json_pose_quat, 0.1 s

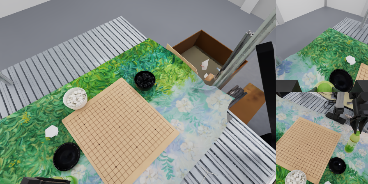R 286 239 263, 68 56 -46, 64 -77 2, 28. Camera 150 -2 805, 39 -30 -87, -61 -79 0
{"arm": {"position": [0.286, 0.239, 0.263], "rotation": [0.170, -0.802, -0.298, -0.489], "gripper": 0.028}}

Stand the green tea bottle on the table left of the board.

{"arm": {"position": [0.264, 0.266, 0.249], "rotation": [0.192, -0.797, -0.332, -0.466], "gripper": 0.017}}
